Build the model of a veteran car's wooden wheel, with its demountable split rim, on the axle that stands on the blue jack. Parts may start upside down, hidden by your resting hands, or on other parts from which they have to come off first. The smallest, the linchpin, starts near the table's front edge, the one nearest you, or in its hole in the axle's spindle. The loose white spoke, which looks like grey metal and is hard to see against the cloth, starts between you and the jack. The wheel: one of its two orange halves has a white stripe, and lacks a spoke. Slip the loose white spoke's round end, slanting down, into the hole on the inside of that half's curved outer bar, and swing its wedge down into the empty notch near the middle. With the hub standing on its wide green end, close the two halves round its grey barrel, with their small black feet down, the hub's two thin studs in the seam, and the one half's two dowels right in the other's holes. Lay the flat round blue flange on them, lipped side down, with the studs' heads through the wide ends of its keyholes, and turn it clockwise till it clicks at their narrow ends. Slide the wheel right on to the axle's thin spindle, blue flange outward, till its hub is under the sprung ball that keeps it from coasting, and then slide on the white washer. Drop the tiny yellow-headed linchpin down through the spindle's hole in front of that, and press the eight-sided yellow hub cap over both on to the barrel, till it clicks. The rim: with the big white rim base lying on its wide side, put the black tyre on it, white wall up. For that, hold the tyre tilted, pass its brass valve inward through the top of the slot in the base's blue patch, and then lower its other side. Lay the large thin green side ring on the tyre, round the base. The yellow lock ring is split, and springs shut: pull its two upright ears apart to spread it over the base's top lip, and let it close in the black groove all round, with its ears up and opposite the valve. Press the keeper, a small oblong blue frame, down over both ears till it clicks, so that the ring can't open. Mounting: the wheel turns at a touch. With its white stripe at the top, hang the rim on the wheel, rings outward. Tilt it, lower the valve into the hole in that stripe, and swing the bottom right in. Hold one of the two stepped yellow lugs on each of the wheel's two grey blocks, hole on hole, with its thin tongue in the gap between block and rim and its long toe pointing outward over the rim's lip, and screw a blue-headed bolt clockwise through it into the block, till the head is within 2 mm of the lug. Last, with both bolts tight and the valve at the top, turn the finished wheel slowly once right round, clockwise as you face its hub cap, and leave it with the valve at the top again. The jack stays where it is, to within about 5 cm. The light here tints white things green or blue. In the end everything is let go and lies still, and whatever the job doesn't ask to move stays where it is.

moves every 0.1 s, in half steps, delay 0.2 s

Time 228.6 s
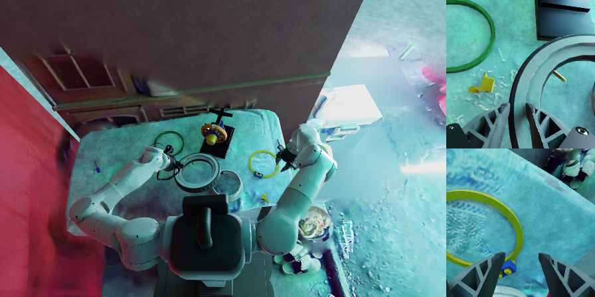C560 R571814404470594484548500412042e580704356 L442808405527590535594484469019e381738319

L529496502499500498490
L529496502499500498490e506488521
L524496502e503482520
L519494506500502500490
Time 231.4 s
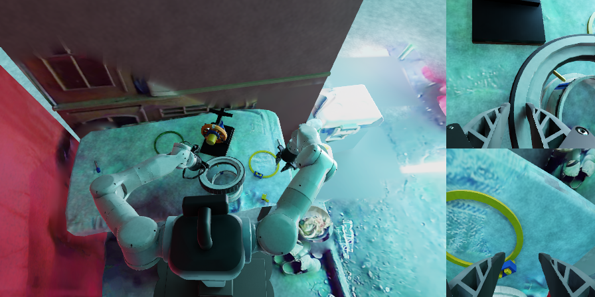C560 R571814404470594484548500412042e580704356 L474810403533591525590477464019e394734339

L506498504e502482512
L504496505499502498490
L509498501
L508498503
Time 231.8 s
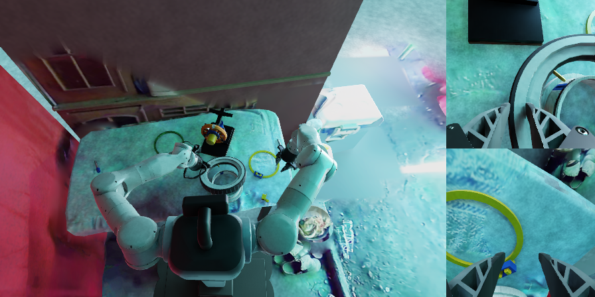C560 R571814404470594484548500412042e580704356 L476810403534591524590476463019e395733341

L508498503
L506498504
L505498502497500499490e504488509
L507498502e504486511
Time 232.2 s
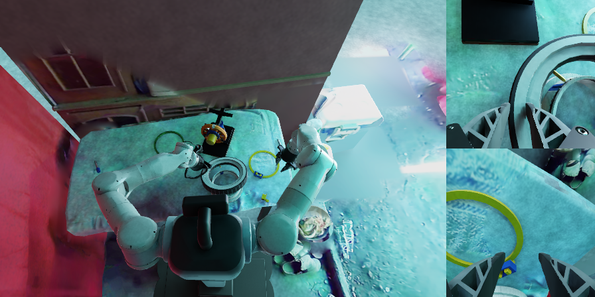C560 R571814404470594484548500412042e580704356 L477810403535591523589476462019e396733341

L505496507
L503496503
L501496504
L500496504
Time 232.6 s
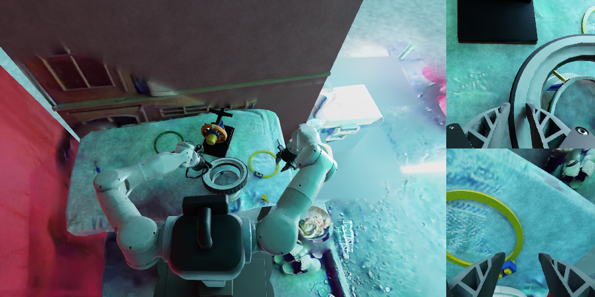C560 R571814404470594484548500412042e580704356 L478811403535591522589475463019e397731343

L501496504
L501496502
L501496502
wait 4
L498502501
L497506499
L497508499
L497510497
L497512497
